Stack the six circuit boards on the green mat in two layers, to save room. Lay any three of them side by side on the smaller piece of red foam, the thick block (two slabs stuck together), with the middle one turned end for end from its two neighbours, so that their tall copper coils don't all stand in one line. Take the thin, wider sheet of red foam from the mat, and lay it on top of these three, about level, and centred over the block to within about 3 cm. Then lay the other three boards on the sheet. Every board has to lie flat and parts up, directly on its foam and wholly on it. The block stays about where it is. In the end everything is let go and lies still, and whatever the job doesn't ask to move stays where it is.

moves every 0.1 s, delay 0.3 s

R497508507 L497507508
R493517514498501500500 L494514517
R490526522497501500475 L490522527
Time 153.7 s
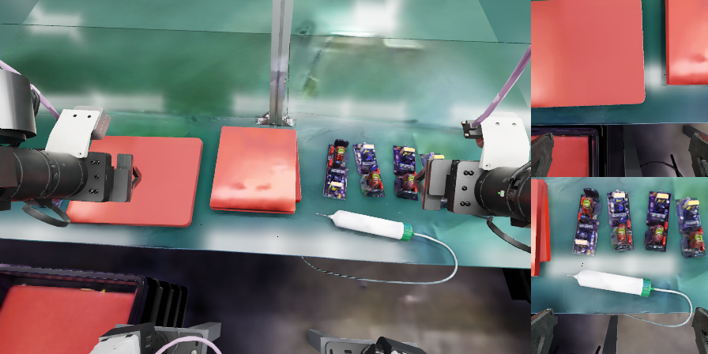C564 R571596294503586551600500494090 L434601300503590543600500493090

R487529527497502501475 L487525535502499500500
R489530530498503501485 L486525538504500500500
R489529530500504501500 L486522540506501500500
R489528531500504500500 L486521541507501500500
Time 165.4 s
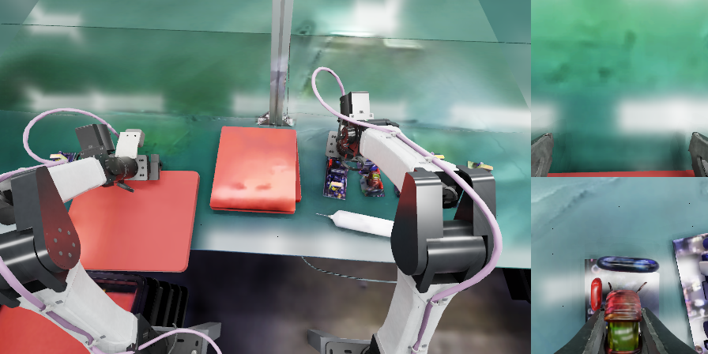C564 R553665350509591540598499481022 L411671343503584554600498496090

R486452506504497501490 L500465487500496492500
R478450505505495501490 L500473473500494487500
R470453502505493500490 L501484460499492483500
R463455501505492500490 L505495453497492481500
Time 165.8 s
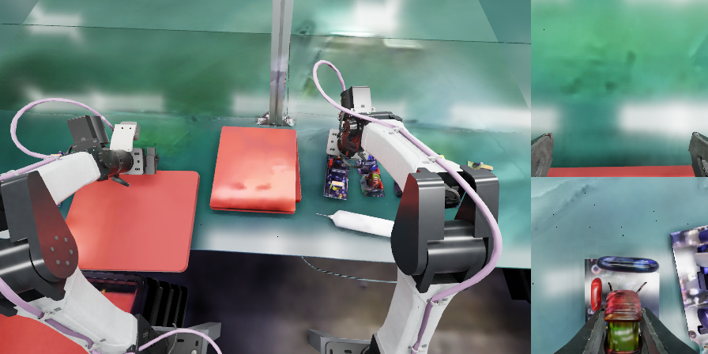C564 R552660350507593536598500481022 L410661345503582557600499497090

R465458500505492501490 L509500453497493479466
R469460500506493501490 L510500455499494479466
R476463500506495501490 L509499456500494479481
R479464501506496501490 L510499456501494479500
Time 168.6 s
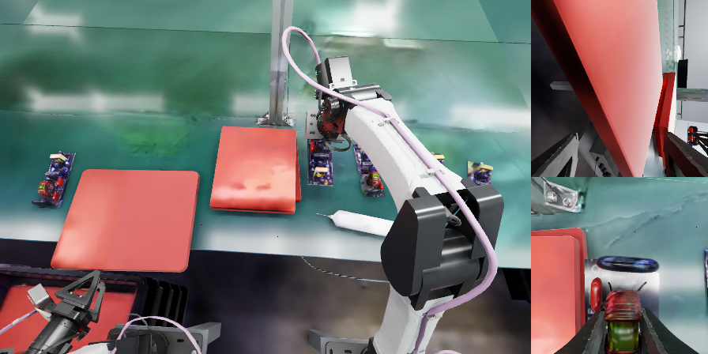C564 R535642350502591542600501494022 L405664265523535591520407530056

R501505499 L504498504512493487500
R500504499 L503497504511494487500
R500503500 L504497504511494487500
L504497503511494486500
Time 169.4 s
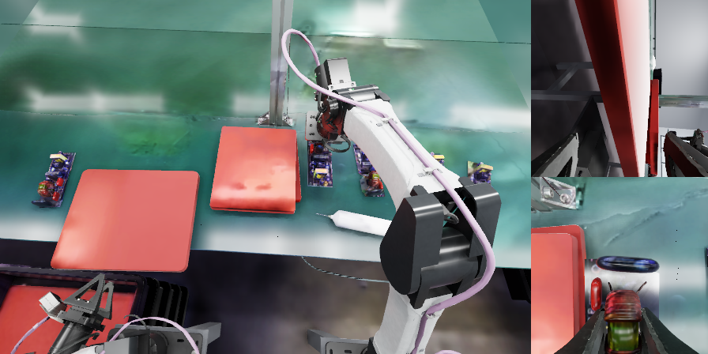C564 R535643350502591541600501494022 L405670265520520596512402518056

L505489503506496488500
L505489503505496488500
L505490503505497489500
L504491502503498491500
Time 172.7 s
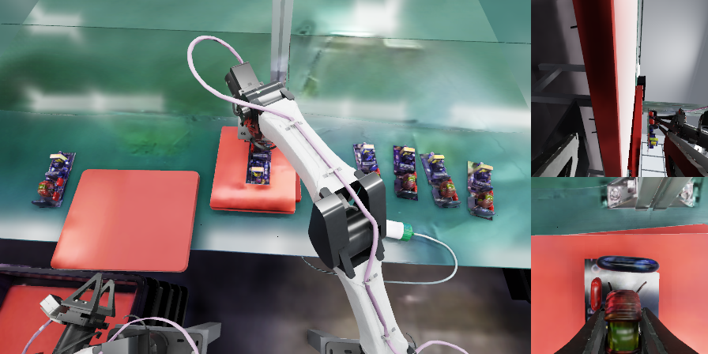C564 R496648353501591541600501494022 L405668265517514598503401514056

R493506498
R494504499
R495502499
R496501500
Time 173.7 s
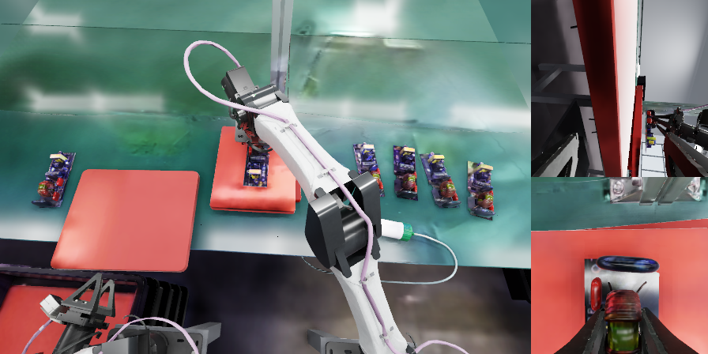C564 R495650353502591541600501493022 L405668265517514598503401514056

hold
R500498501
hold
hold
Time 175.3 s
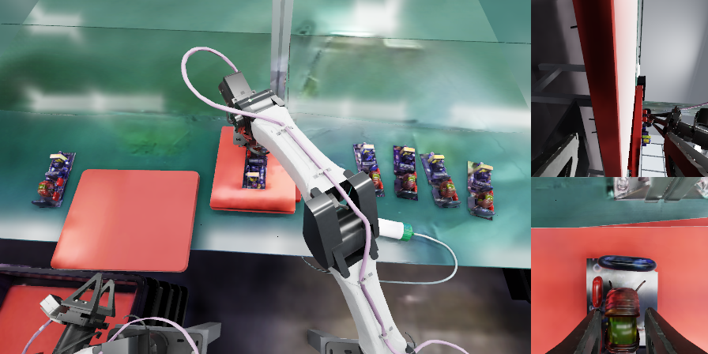C564 R493653353502591542600500494048 L405668265517514598503401514056

R501489487
R502477481
R502465476
R504452474
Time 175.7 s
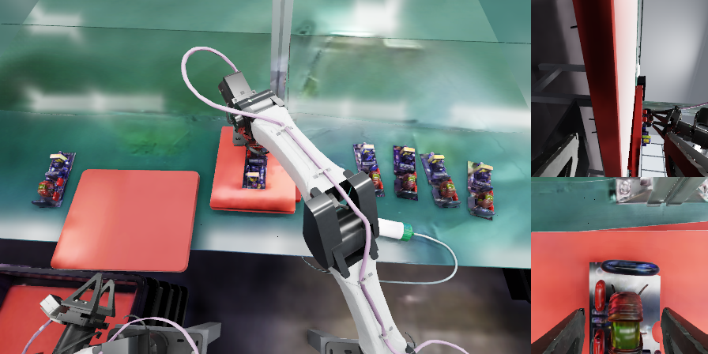C564 R493653353502591542600501494049 L405668265517514598503401514056

R505446474
R517452476499500500500
R529463476497500499500
R542478478496499498515
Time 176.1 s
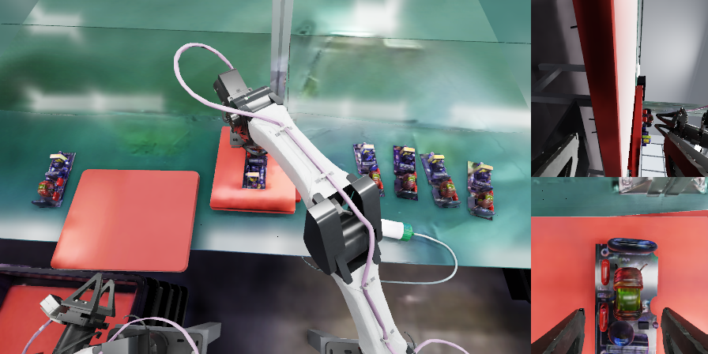C564 R492644348502591541600500495049 L405668265517514598503401514056

R547489480495498498515
R551497486495498498509
R548499491497497500500
R543501492498495501500
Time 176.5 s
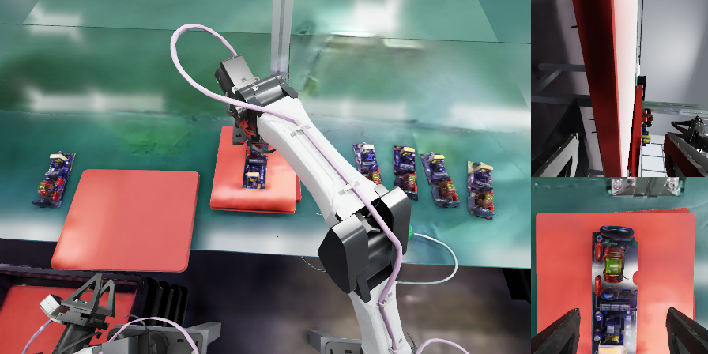C564 R500635342503591540600499495063 L405668265517514598503401514056

R541501491498494502500
R539501493499494503500
R539502493499494503500
R539504493500494503500
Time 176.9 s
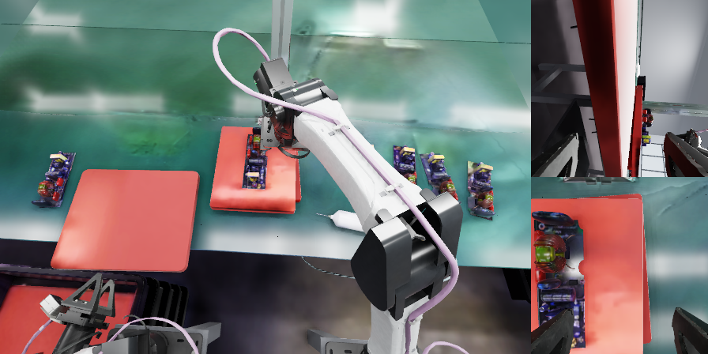C564 R515637339505593537600497494064 L405668265517514598503401514056

R539505493500494502500
R538505492500494502500
R538504493501494502500
R538504492501493502500
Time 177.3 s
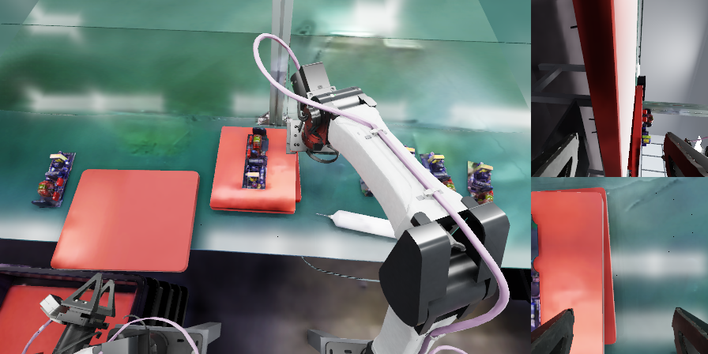C564 R529639338504593536600498495064 L405668265517514598503401514056

R538504492501493503500
R538505492501493503500
R537506492502493503500
R536507491502493503500
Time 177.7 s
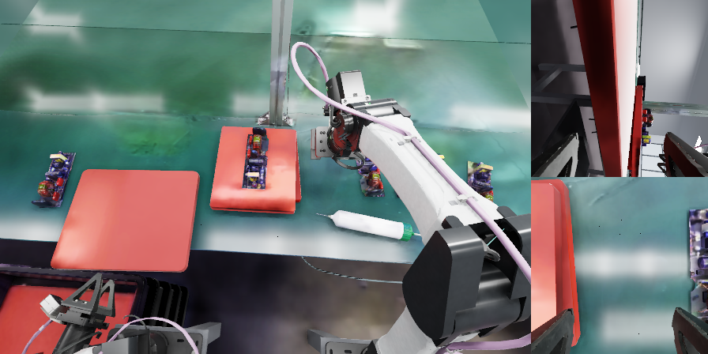C564 R543642336503593537600498497064 L405668265517514598503401514056

R535506491502493503500
R534505492502493503500
R530505492502493503500
R521503492502493503500
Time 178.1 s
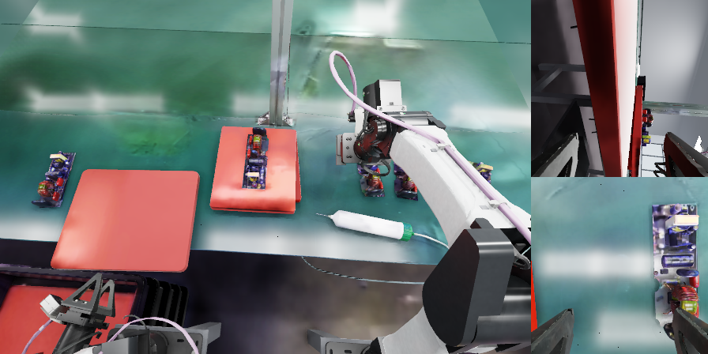C564 R557645334503593538600498498064 L405668265517514598503401514056

R515503492501493503500
R512501492501494503500
R510501492501494503500
R509502491501495503500
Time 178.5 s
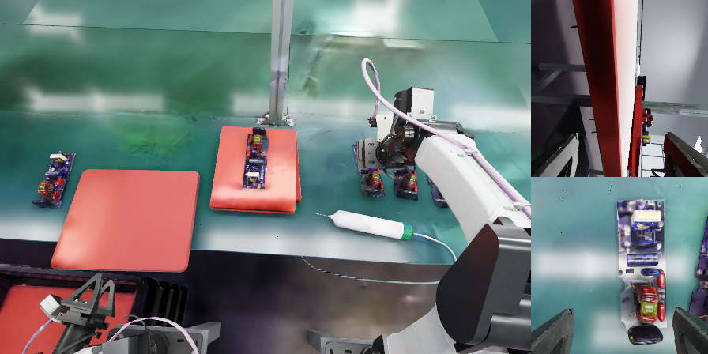C564 R568647334502592539600498499064 L405668265517514598503401514056

R505502491500496503500
R503502491500496503500
R503501491500496503500
R504502491500496503500
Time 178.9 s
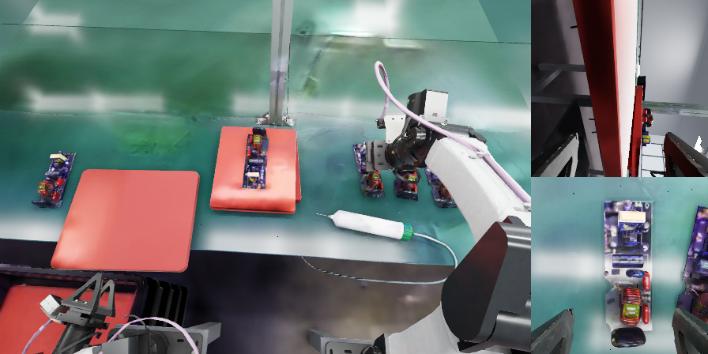C564 R572648333501592540600498501064 L405668265517514598503401514056

R505503490500497503500
R504503491500497503500
R501502491500497503500
R499501492500497503500
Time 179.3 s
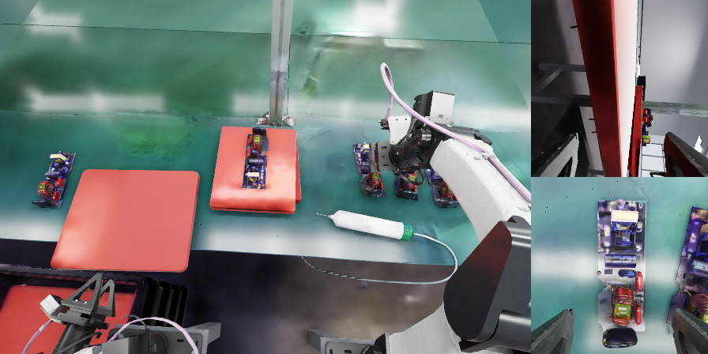C564 R574648333501591540600498502064 L405668265517514598503401514056

R497501491499497504500
R496501491499497504500
R497501491499497504500
R497501491499498503500
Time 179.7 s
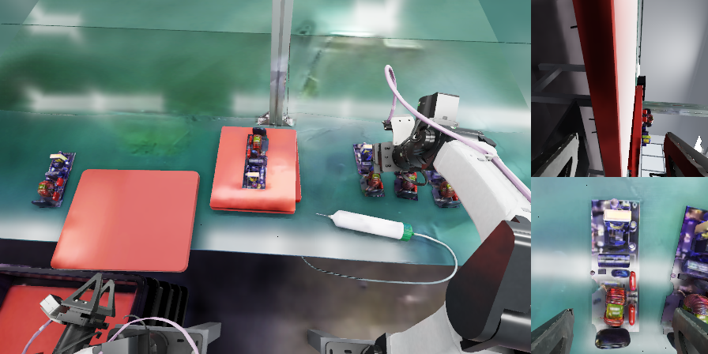C564 R575648333501591541600497503064 L405668265517514598503401514056

R497500492499498503500
R497499494
R497499497
R499500497
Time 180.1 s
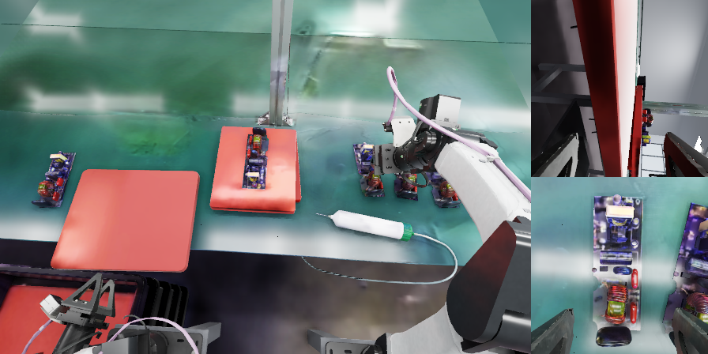C564 R575649332499592540600500504064 L405668265517514598503401514056

R500502498
R500501498
R501501499
hold
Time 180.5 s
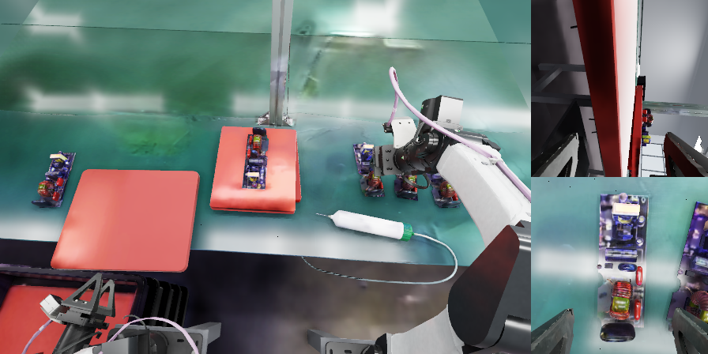C564 R574648331497591541600501505064 L405668265517514598503401514056

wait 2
R501510499500502499500
R502520497
R503527498501503499500
R504525502502504499500
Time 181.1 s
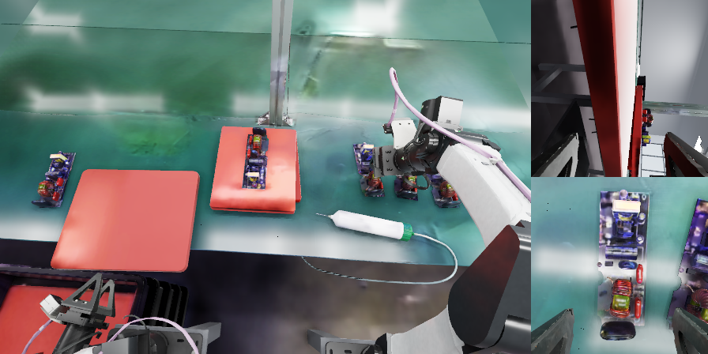C564 R574649331497592540600501505064 L405668265517514598503401514056

R505519507503504499500
R505517509503503499500
R505518508502503499500
R504520506
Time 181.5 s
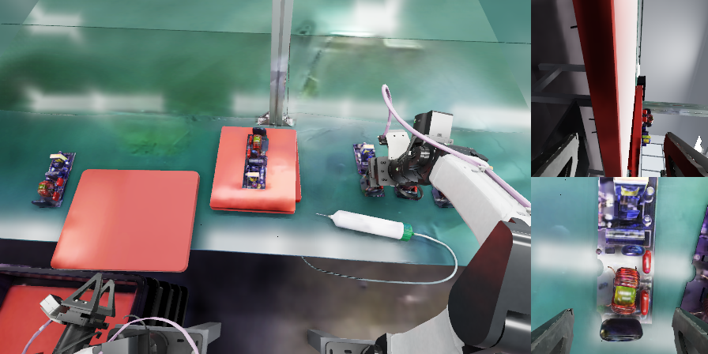C564 R573656328497592539600502505064 L405668265517514598503401514056

R503521504
R503518504
R503518503
R503518503
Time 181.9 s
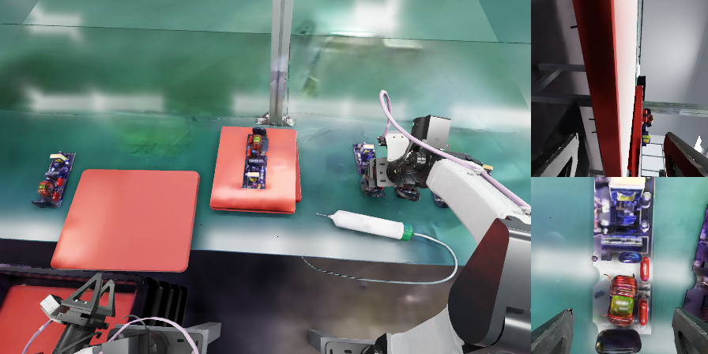C564 R574658329497591541600501504064 L405668265517514598503401514056

R503521502
R503520502498502500500
R503517502
R503513502
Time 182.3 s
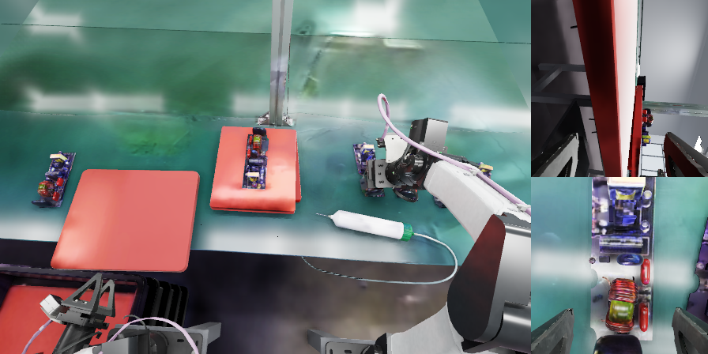C564 R574660329497591542600501504064 L405668265517514598503401514056

R502512502
R502513501
R502513501
R502511500
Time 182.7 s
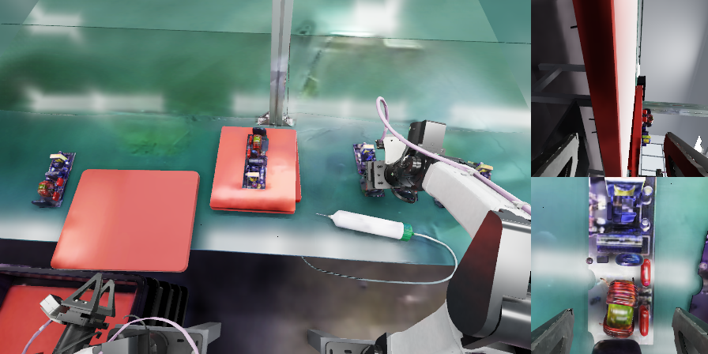C564 R574661329498591542600501504064 L405668265517514598503401514056

R501506500
R501502501
hold
hold
